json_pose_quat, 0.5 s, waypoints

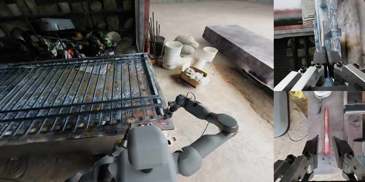R 444 -268 135, 0 34 -94, 100 0 0, 24. L 440 86 97, 95 -30 -8, -8 3 -100, 2. Camera -120 38 1153, 70 -4 -71, -9 -100 -3
{"right": {"position": [0.444, -0.268, 0.135], "rotation": [0.124, -0.695, -0.697, -0.123], "gripper": 0.024}, "left": {"position": [0.440, 0.086, 0.097], "rotation": [0.400, -0.434, 0.595, -0.545], "gripper": 0.002}}

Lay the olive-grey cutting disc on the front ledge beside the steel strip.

{"right": {"gripper": 0.025}, "left": {"position": [0.375, 0.182, 0.089], "rotation": [0.445, -0.476, 0.554, -0.518], "gripper": 0.000}}
